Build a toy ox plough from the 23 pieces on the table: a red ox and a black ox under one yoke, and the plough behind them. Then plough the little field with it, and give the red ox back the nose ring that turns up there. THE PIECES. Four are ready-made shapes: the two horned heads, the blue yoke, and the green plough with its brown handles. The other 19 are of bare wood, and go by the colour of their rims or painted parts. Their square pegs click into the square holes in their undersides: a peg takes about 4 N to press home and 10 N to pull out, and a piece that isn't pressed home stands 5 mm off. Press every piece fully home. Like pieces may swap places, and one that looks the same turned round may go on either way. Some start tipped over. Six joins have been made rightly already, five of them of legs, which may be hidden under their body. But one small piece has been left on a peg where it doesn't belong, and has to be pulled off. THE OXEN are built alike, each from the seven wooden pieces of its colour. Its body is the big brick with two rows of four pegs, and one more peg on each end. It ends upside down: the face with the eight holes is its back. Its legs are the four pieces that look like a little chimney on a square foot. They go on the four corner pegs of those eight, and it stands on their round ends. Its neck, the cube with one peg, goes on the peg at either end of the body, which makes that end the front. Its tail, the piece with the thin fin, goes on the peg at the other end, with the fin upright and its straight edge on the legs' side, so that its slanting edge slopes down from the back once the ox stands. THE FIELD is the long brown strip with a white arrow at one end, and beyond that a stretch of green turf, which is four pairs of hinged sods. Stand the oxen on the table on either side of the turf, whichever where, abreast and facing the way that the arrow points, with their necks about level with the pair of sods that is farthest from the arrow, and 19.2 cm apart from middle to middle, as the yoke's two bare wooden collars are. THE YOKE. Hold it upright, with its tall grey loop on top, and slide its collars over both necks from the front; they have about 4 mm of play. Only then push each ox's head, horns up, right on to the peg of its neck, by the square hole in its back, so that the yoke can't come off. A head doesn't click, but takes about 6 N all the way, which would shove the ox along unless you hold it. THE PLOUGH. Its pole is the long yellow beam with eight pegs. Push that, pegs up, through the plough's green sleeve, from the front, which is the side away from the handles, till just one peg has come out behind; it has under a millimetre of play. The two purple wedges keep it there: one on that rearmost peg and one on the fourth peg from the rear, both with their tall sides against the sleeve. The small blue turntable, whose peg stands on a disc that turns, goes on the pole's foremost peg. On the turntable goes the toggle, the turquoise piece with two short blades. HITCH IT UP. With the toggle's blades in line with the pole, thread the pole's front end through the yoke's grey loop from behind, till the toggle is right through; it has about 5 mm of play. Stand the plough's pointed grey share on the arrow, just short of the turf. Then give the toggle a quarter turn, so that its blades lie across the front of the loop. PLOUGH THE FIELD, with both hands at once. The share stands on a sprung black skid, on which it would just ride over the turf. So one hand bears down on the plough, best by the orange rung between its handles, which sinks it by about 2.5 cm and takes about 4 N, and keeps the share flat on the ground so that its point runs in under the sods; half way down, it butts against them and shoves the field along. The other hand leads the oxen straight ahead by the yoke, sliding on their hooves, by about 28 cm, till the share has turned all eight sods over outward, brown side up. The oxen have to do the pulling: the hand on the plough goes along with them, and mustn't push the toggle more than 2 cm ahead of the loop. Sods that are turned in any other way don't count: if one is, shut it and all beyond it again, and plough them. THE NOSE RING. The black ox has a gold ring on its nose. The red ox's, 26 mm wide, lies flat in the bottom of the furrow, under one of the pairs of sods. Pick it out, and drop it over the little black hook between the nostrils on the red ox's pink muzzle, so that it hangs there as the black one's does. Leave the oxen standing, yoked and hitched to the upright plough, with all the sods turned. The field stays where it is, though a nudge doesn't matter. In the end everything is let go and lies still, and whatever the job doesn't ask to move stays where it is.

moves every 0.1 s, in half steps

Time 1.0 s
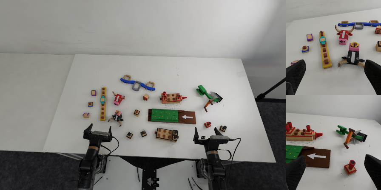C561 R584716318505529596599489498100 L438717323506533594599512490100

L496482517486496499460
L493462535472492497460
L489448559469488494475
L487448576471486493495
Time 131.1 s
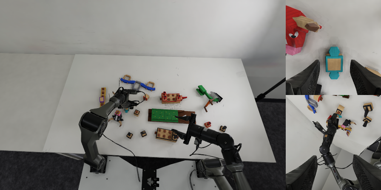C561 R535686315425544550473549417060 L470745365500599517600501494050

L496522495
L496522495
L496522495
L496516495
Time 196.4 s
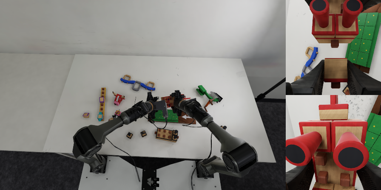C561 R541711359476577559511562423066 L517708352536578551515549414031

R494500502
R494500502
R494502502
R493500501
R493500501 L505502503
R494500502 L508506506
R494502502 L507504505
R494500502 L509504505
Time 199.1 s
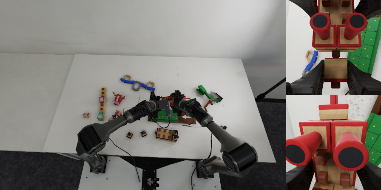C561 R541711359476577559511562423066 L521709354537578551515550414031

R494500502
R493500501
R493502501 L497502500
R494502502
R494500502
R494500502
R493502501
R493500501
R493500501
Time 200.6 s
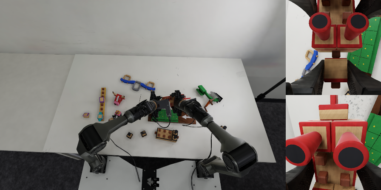C561 R541711359476577559511562423066 L521710354536578551514549414031

R494500502 L511500501
R494500502 L511500501
R494500502 L510500500
R493500501 L509498498
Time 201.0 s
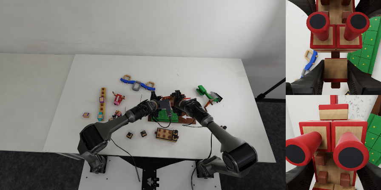C561 R541711359476577559511562423066 L521710354535579551514549414031

R493500501 L509496498
R493500501 L507496499
R493500501 L507496499
R493500501 L507496499
R493500501 L507496499
R493500501 L507496499
R494500502 L507496499
R496500501 L507496499
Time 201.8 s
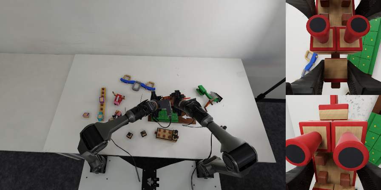C561 R540711359475577559511563423066 L522710354535579551514549414031

L506496498
L504496499
L503496497
L503496497
L503496497
L503496497
L503496497
L503496497
L503496497
L503498497
L503498497
L492498496
L483496496
L481496495
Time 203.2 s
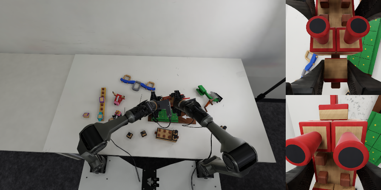C561 R540711359475577559512563423066 L521710354536578551514549414031

L478494495
R504500502 L476494496
R504502502 L475494495
R504502502 L475494495
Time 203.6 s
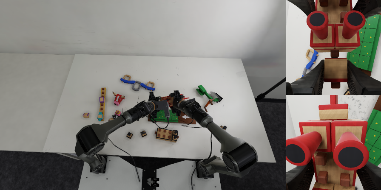C561 R539711359474576559512564424066 L519709353537577551514550415031

R506502501 L473496496
R506504501 L474504500
R506504501 L478506502
R506504501 L484508503
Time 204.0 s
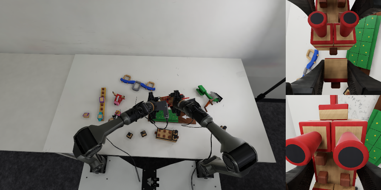C561 R539711359474576560512564424066 L518708352538577551513550415031

R507504499 L483508504
R507504499 L483508504
R506504501 L483508504
R504504499 L483508504
R504504499 L483508504
R504504499 L483508504
R504504499 L484506506
R504504499 L487506503
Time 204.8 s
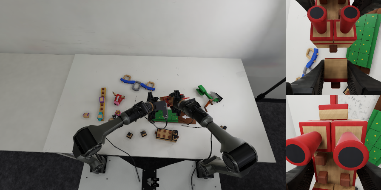C561 R539711359474576560511564424066 L517708352537577551513550415031

R504504499 L491504502
R504504499 L493504501
R504504499 L493504501
R504502499 L493504501
R504504499 L493504501
R503504497 L493504501
L494502502
L496502501
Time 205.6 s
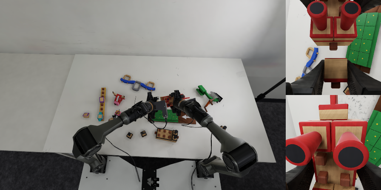C561 R539711359474576560511564424066 L517708352537578551514550414031

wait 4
L501502504500498503490
L505504506503498503490
L510502509
L515504508
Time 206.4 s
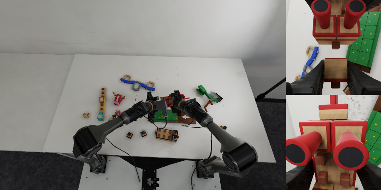C561 R540711359474576559511563423066 L517709353536578552515550415031

L514504507
L511504504
L510502502
L508502501
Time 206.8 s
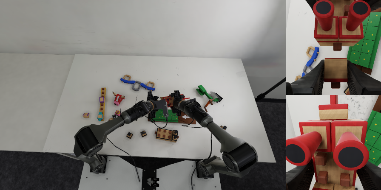C561 R540711359474576559511563423066 L517709354536578552515550415031

L508502501
L508502501
L508502501
L506502501
L507504499
L507504499
L507504499
L507504499
L507504499
L506502501
L504500502
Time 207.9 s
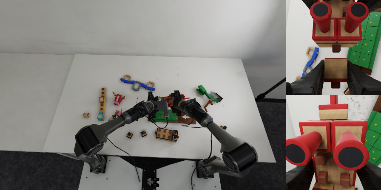C561 R540711359474576559511563423066 L518709353535578552515550415031

hold
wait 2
L507502499
L512504498
L514504498
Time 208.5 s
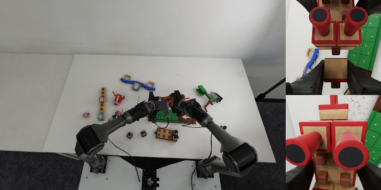C561 R540711359474576559511563423066 L519709353535578552515551415031

L509502498
hold
hold
hold
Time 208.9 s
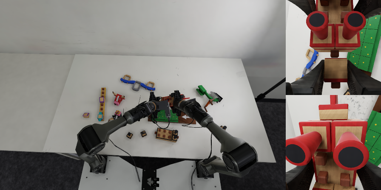C561 R540711359474576559511563423066 L520710353535578552515551415031

hold
L503500503
L505500503
L507500502
L507500502
L510500502
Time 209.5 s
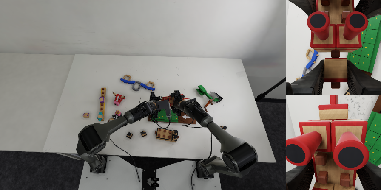C561 R540711359475576559511563423066 L520710354534578552515550415031

L513500503
L511498501
L508496501
L504496499
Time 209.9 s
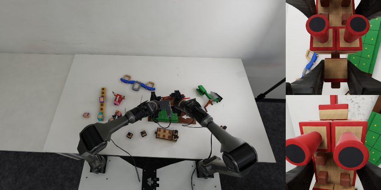C561 R540711359475576559511563423066 L521710354534578552515550415031

L504496499
L504496499
L504496499
L504496499
L504496499
L504496499
L504496499
L504496499
L503496500
L503496500
L504496499
L507496499
L507496499
L507494499
L504494499
L503494497
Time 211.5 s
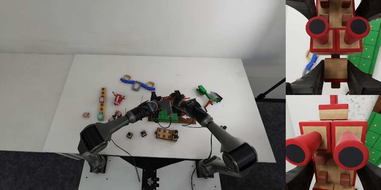C561 R540711359475576559511563423066 L522710354534578552515550415031

L503494497
L503494497
L505492496
L505492496
L504494499
L506496498
L506494498
L506494498
L506494498
L506494498
L504494499
L504494499
L504496499
L504496499
L504496499
L504496499
L504496499
L504496499
L504496499
L496496498
L487498497
L481498495
L475496495
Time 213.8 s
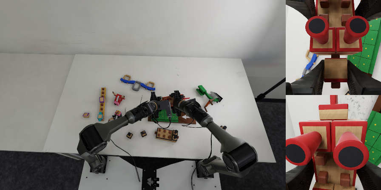C561 R540711359474576559512563423066 L521710354535578552514551415031

L475496495
L473496496
L473496496
L470498499
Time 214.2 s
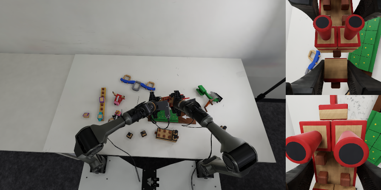C561 R539711359474576559512563423066 L520707353538576553514552416031

L466510500497496505490
L467518501495494507490
L471520503495494507490
L473520505495494507490
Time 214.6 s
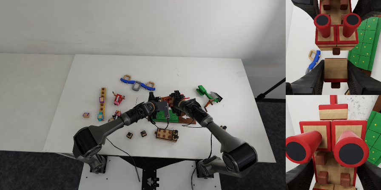C561 R540711359474576559512563423066 L519706352538575553514552416031

L473520505495494507490
L473520505495494507490
L474520506495494507490
L474520506495494507490
L474520506495494507490
L474520506495494507490
L474520506495494507490
L478516502495494507490
L484512503497496505490
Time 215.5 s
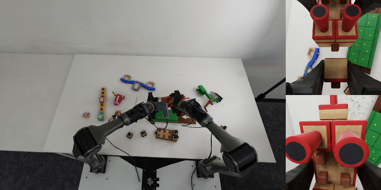C561 R540711359474576559511563423066 L517708352536577553514552415031

L488508502
L491506502
L493504501
L494504502
L494504502
L494504502
L494504502
L494504502
L496504501
L496502501
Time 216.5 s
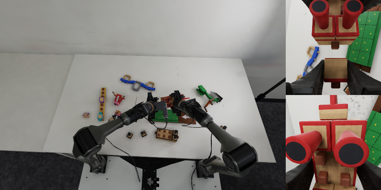C561 R540711359474576559511563423066 L517708352535577553514551415031

hold
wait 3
L504502502500498503490
L510504502
L517504504501496502490
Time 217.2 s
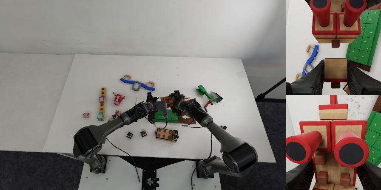C561 R540711359474576559511563423066 L516709352533578553515551415031

L519504507
L518502503
L513500500
L510498500
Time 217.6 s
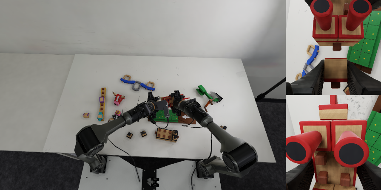C561 R540711359474576559512563423066 L517709353532578553516551416031

L509498498
L509498498
L509500498
L509500498
L509500498
L509500498
L509500498
L507500499
L506498501
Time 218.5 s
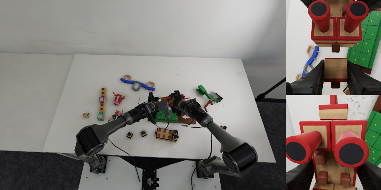C561 R540711359474576559512563423066 L518709353532578554516551416031

L504498502
hold
hold
hold
L507500499
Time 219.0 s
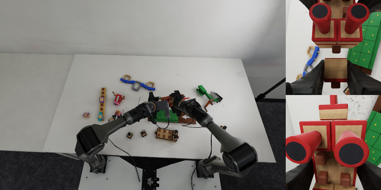C561 R540711359474576559512563423066 L518709353533578554516552416031

L513500500
L510500500
L504500499
hold
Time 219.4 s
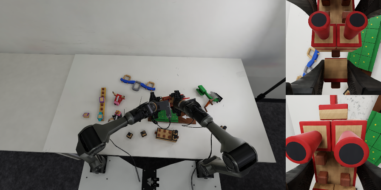C561 R540711359474576559512563423066 L520709353533578554515552416031

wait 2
L502502499
L506502501
L507502502
L507500502
L508500501
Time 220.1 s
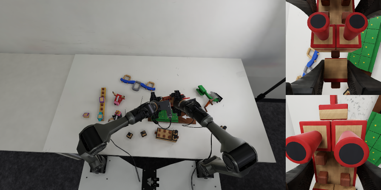C561 R540711359475576559512563423066 L521709353532578554515552416031

L510500502
L508500501
L508500501
L507500499
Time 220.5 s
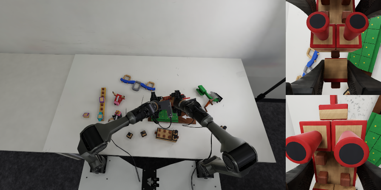C561 R540711359475576559511563423066 L521710354531578554515552416031

L507498499
L506498498
L506498498
L507498499
L506498498
L506498498
L506498498
L506496498
L506498498
L506498498
L507496499
L508496501
L509496498
L507494499
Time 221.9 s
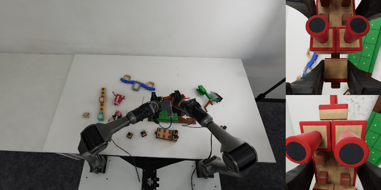C561 R540711359475576559512563423066 L521710354531578554515552416031

L506492498
L506492498
L506492498
L506492498
L506492498
L506492498
L509494498
L511494501
L510494500
L507494499
L507494499
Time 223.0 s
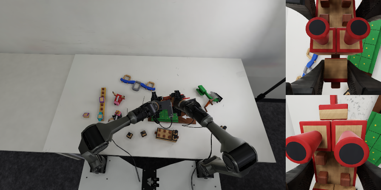C561 R540711359475576559511563423066 L522710354531579554515552416031

L507494499
L507494499
L507494499
L507494499
L507496499
L507496499
L507496499
L507496499
L506496498
L506496498
L504496499
L504496499
L506496498
L497496497
L489496496
L482496494
L475496492
L474496493
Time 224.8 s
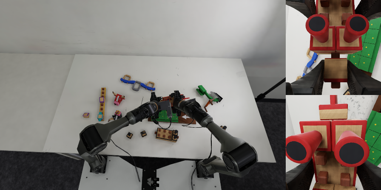C561 R540711359474576559512563423066 L520710353532578554515552416031

L475494495
L475494495
L471500496
L468506496
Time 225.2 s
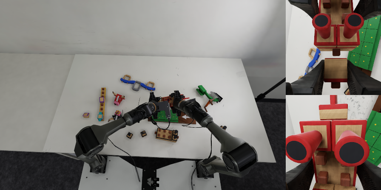C561 R540711359474576559512563423066 L519707352534576554515553416031

L472510497495498504490
L477510501495498504490
L478512502495496504490
L477512504497496505490
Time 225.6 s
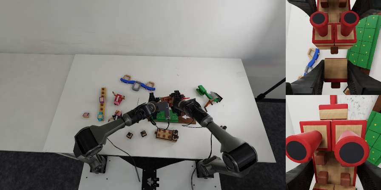C561 R540711359474576559512563423066 L519707351535577554514552416031

L478510505498496504490
L478510505498496504490
L478510502498496504490
L478512502498496504490
L480512504495496504490
L480510504497494503490
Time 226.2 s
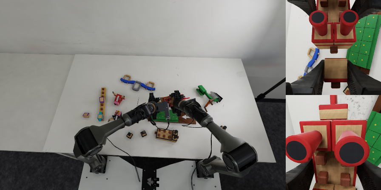C561 R540711359474576559512563423066 L519707351535577553514552416031

L480510504498496504490
L478510505498494504490
L480510504497494503490
L484512508498494504490
L489514512497496505490
L493514514497496505490
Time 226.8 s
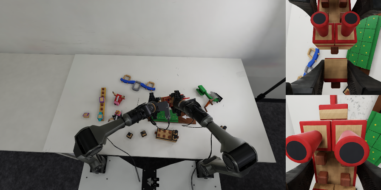C561 R540711359474576559512563423066 L519707351535577554515552416031

L496516514498496507490
L489518509498496507490
L484518506498494507490
L481516505498494507490
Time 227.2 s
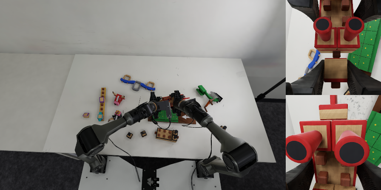C561 R540711359474576559512563423066 L521707353535576554515552416031

L481516505498496507490
L483516504496496508490
L483516504496496508490
L483516504496496508490
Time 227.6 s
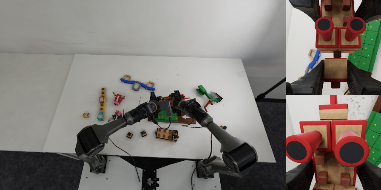C561 R540711359474576559512563423066 L521707353535576554516552416031

L481518503498496507490
L481518503498498507490
L481516503497498505490
L483518501497498505490
L483518501498498507490
L481518503498496507490
L483518501497496505490
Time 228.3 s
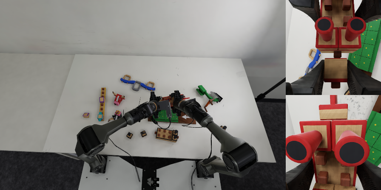C561 R540711359474576559512563423066 L521707353535576554516553416031

L484518500497496505490
L484518500497498505490
L484518500497498505490
L484518500498498507490
L486518502498498507490
L484518500495496507490
L484518500497496505490
L483518501498498507490
L484518503498496507490
L486518502498498507490
L483518501495498507490
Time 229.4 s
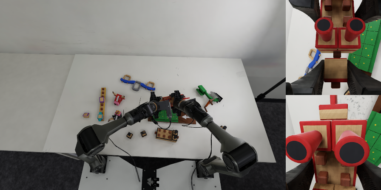C561 R540711359474576559512563423066 L521707353535576555516553416031

L483518501495498507490
L484518500498498507490
L484518503498496507490
L484518503497496505490
